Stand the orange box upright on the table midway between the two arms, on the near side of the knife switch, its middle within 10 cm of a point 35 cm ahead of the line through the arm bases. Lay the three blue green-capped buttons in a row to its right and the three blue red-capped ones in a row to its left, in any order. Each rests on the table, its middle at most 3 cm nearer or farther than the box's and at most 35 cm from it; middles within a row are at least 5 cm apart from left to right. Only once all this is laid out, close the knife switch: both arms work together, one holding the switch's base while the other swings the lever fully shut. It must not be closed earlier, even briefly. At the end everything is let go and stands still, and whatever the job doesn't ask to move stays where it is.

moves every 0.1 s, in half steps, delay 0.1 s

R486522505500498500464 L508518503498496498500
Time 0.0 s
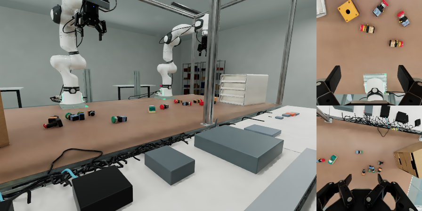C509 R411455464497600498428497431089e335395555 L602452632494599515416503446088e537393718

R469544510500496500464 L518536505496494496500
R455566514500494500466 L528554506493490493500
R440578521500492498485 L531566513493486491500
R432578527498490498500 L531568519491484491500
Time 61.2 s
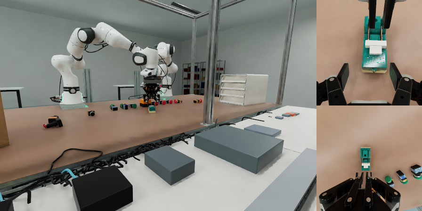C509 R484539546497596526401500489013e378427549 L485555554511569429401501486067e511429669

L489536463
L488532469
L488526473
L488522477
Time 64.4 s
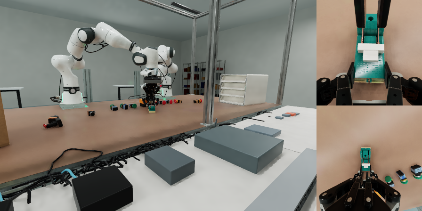C509 R484539546497596526401500489013e378427549 L484561549510568428401500487046e510436665

L501510512
L501510510
L503510508
L502510506
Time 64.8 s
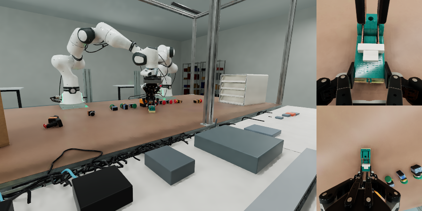C509 R484539546497596526401500489013e378427549 L483561550510568428401500487046e510435665

L502510506
L502510504
L502510504
L502510504
L502510504
L502510504
L502510504
L502510504
R499516516492498499500 L502510504
R497532532486498499500 L502510504
R494546546480498498500 L502510504
R492552550478498496500 L502510504
R489546539480500496500 L502510504
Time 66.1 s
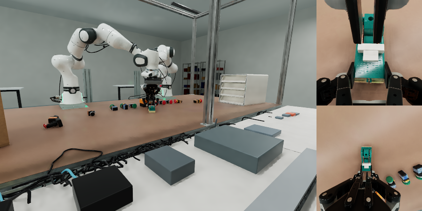C509 R485543551497598522401499488013e379427552 L483561550510568428401500487046e510435665

R488540523484500497500 L502510504
R488524505490502497500e496490504 L502510504e500504498
R489512493492502497500e491492489 L502510504e500504498
R491504489494502498500e488494479 L502510504e500504498
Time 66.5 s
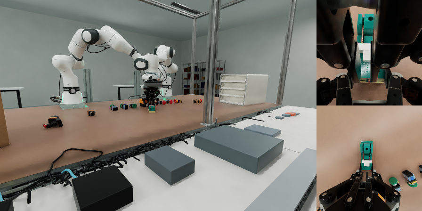C509 R484549556497599516401499487013e380427555 L483561550510568428401500487046e510435665

R495502494e486496473 L502510504e500504498
R496502500e486498469 L502510504e500504498
R496502504e487500467 L502510504e500504498
R496504504e486500469 L502510504e500504498
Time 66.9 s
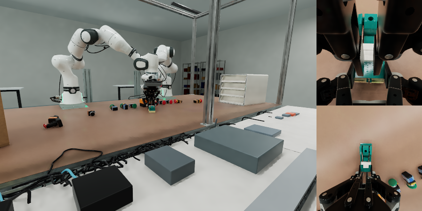C509 R483549554497599514401498487013e379427553 L483561550510568428401500487046e510435665

R496502504e488502471 L502510504e500504498
R498510506 L502510504
R500510504e497508484 L502510504e500504498
R502512504 L502510504
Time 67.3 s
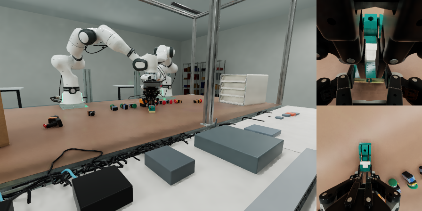C509 R483549555498599514401500488013e378428549 L483561550510568428401500487046e510435665

R502508502e499510486 L502510504e500504498
R502512500 L502510504
R502508498e499510484 L502510504e500504498
R502512498 L502510504
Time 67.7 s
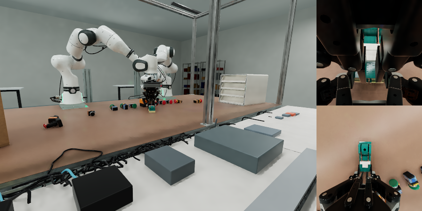C509 R483551556498599514401500488013e378428547 L483561550510568428401500487046e510435665

R502510498e499512484 L502510504e500504498
R502512498 L502510504
R502508498e499514482 L502510504e500504498
R502510496 L502510504
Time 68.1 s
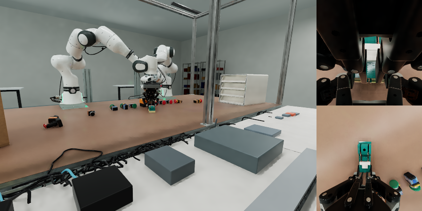C509 R483552556498599514401500487013e378430545 L483561550510568428401500487046e510435665

R502512496 L502510504
R502510496e501514486 L502510504e500504498
R504512496 L502510504
R504512496 L502510504
